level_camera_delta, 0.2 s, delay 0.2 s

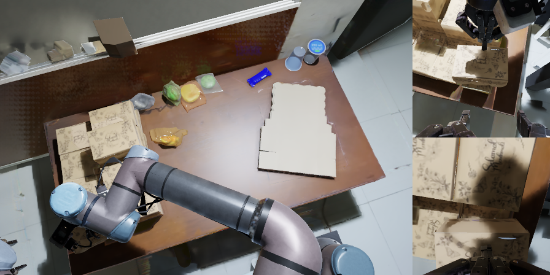R -362 968 36, -21 97 -10, 45 0 -89, 0. L -505 863 -61, 26 95 15, 51 0 -86, 64. Camera 1146, 0 95 30, 100 0 0

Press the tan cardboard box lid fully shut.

R480502495500500500500 L504464490500493500501
